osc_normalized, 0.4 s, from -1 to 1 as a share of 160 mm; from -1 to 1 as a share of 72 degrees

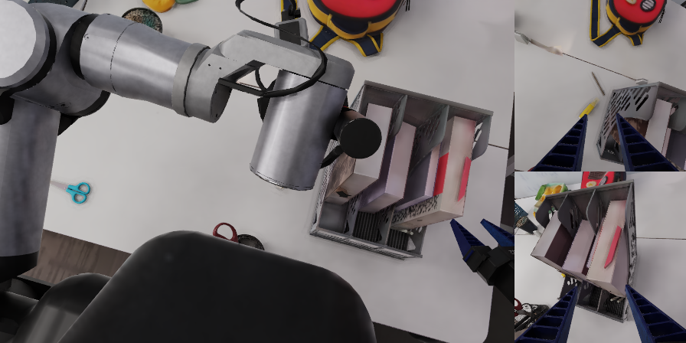R 300 -349 302, 67 42 -61, 29 -91 -31, 64. L 415 -30 356, 52 1 -86, 33 -93 18, 39. Camera 141 -26 929, 23 6 -97, 26 -96 0

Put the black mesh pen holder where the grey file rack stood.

[-0.417, 0.210, -0.251, -0.057, -0.135, 0.426, -0.62, -0.045, 0.527, 0.031, 0.083, -0.004, -0.104, 0.37]
